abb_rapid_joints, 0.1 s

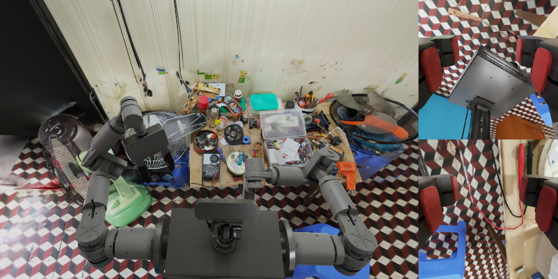R joints -21 94 16 -100 52 113 7, 350 -133 24, 31 -4 -95, 94 -10 31, 106. L joints -158 -76 135 -91 -77 126 -101, 377 304 173, -16 -10 -98, 51 -86 0, 106. Camera -133 34 1333, 52 2 -85, 3 -100 -1
T_ROB_R: MoveAbsJ [-21.2,94.2,15.7,-100.4,52.2,113.5,6.7], vmax, fine, tool0;
T_ROB_R: g_MoveTo 106.0;
T_ROB_L: MoveAbsJ [-158.0,-75.8,135.3,-90.9,-77.3,125.9,-100.6], vmax, fine, tool0;
T_ROB_L: g_MoveTo 106.0;

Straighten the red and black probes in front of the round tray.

T_ROB_R: MoveAbsJ [-21.2,92.1,15.3,-102.8,52.6,113.8,7.2], vmax, fine, tool0;
